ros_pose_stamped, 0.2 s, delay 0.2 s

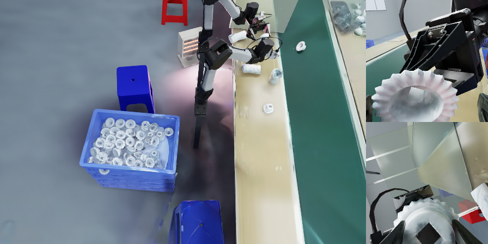R 362 64 236, 31 92 -24, -32 -14 -94, 41. L 343 95 239, 36 -93 0, -93 -36 0, 95. Camera -53 -1111 1389, -3 46 -89, 100 7 0
right_pose: {position: {x: 0.3617, y: 0.0640, z: 0.2360}, orientation: {x: -0.754, y: 0.229, z: -0.021, w: 0.615}}
right_gripper: {position: 0.0407}
left_pose: {position: {x: 0.3428, y: 0.0948, z: 0.2392}, orientation: {x: 0.583, y: -0.399, z: 0.584, w: 0.399}}
left_gripper: {position: 0.0945}

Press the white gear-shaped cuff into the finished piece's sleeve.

right_gripper: {position: 0.0003}
left_pose: {position: {x: 0.3536, y: 0.0874, z: 0.2372}, orientation: {x: 0.596, y: -0.383, z: 0.591, w: 0.387}}
left_gripper: {position: 0.0948}
